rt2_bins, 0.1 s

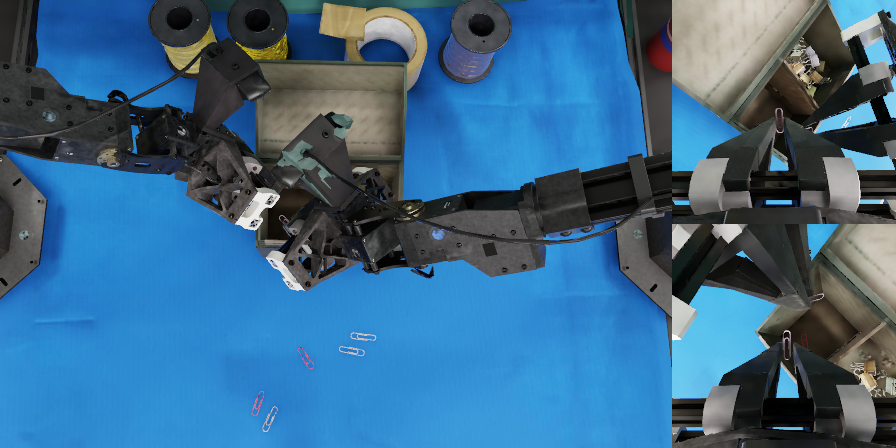R -3 46 105, 22 58 -78, 74 -62 -25, 6. L 40 71 125, 3 -62 -78, -72 -56 42, 6. Camera -159 11 781, 23 -2 -97, 1 -100 2

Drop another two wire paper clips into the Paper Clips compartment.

0 128 128 128 128 128 128 255 128 128 128 128 128 128 255
